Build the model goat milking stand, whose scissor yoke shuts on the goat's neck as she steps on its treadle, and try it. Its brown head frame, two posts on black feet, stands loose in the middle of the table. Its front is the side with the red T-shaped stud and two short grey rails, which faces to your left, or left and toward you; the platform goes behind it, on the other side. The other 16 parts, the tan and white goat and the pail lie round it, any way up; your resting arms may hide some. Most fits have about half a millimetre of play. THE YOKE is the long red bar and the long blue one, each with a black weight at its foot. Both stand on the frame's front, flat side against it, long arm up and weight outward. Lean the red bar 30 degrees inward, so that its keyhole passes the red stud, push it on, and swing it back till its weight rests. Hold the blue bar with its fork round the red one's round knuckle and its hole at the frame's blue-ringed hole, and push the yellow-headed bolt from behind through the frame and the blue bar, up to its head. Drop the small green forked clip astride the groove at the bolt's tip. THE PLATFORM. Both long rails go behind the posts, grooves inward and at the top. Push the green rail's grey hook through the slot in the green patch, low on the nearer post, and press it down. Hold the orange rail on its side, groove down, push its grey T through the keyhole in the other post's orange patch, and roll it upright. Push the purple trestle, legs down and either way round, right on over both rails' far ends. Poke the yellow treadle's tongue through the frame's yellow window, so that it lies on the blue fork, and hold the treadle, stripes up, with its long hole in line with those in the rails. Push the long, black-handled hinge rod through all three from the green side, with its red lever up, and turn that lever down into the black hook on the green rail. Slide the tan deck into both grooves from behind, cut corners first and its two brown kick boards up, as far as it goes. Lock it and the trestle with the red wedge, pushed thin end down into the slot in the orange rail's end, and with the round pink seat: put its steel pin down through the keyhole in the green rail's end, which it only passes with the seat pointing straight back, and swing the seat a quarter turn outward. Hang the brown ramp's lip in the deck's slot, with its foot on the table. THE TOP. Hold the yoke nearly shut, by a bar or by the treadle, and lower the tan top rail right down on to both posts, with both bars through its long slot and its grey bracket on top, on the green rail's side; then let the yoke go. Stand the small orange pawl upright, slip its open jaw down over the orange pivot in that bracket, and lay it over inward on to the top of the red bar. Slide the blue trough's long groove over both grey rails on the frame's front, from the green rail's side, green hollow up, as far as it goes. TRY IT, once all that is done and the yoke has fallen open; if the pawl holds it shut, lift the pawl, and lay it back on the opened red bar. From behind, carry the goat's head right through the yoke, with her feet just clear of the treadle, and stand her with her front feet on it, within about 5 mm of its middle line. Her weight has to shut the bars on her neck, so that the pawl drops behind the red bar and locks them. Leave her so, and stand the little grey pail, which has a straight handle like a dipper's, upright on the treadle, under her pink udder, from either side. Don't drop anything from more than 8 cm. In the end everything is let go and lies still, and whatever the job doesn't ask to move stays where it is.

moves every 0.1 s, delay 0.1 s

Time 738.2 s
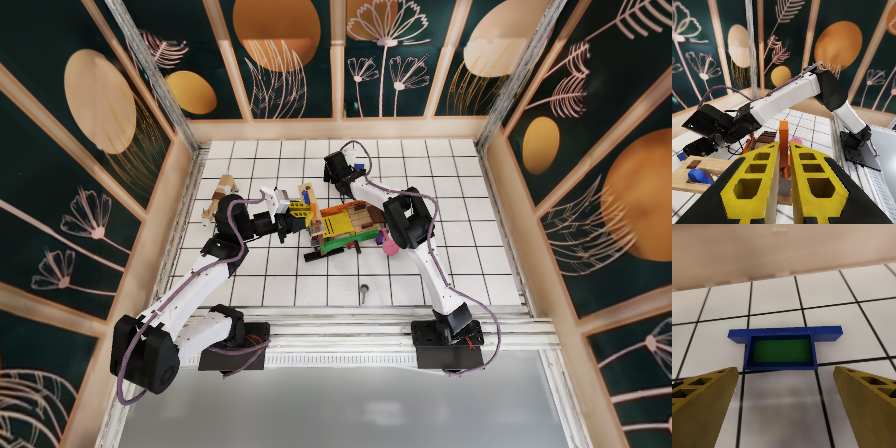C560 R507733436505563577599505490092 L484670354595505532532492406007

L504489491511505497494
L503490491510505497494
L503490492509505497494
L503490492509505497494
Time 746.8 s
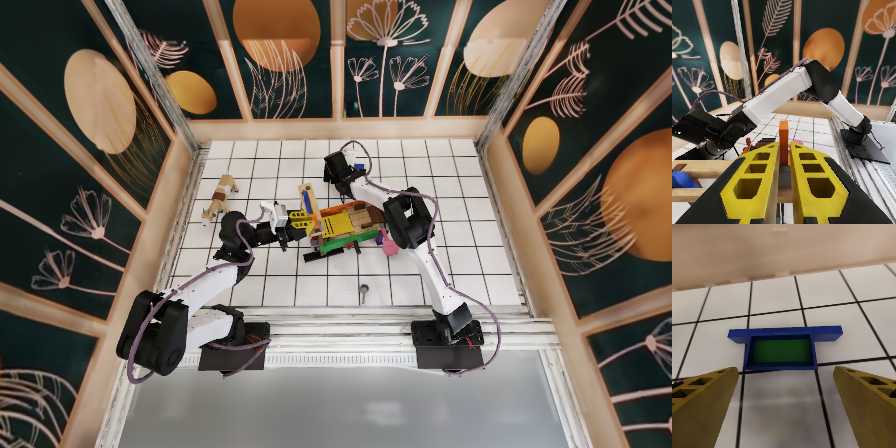C560 R507733436505563577599505490092 L485676352596494525526501403007

L499500504473503493494
L499500505469503492494
L499500506467503491494
L499500507466504491494
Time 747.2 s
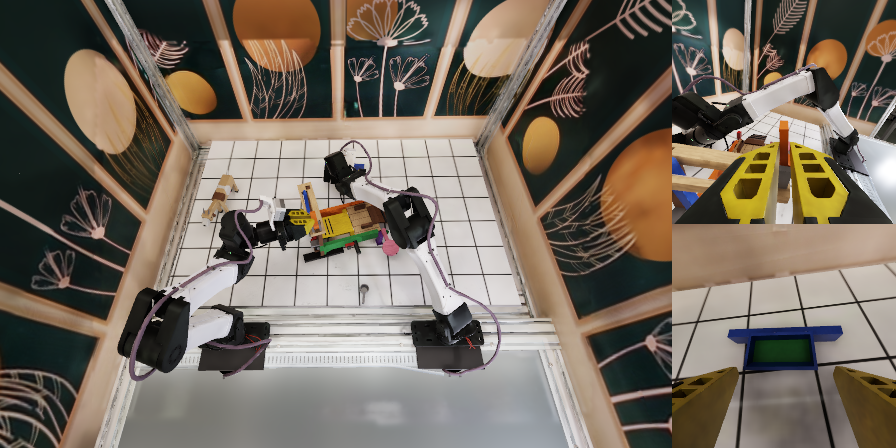C560 R507733436505563577599505490092 L484676353596493526525483405007

L499501507465504490494
L499501508464504490494
L499502507463503490494
L499502507463503490494
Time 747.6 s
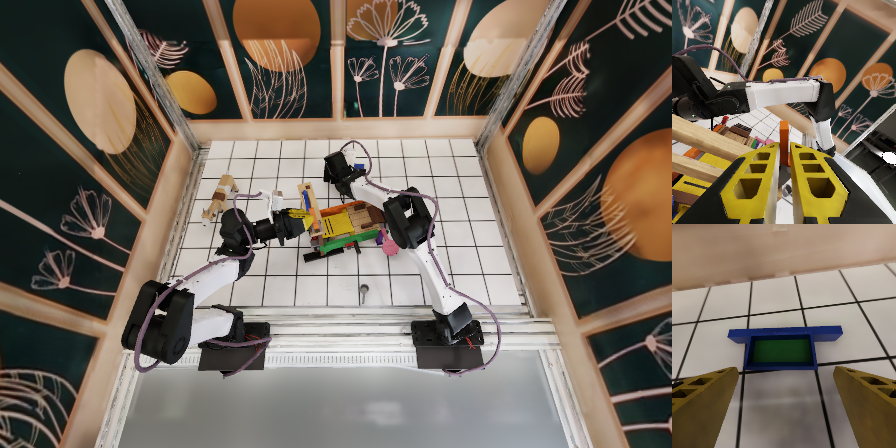C560 R507733436505563577599505490092 L484677356596493527520451415007

L500503507464503490494
L500503507464503490494
L500503506467503491494
L500504506470503492494
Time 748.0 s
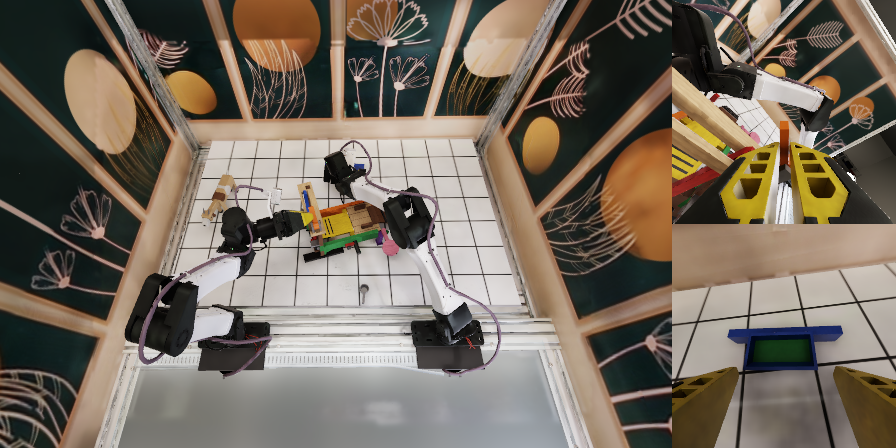C560 R507733436505563577599505490092 L483680358596493528511420441007

L500504505477503494494
L500504505483502496494
L500503504489501498494
L500502504494501499494
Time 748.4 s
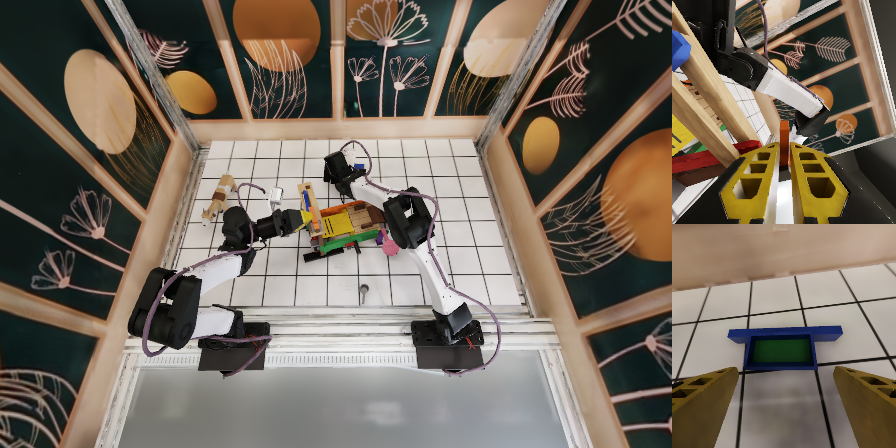C560 R507733436505563577599505490092 L483682358596493528505409460007

L500501504497500500494
L500501503
L500501503
L500501503
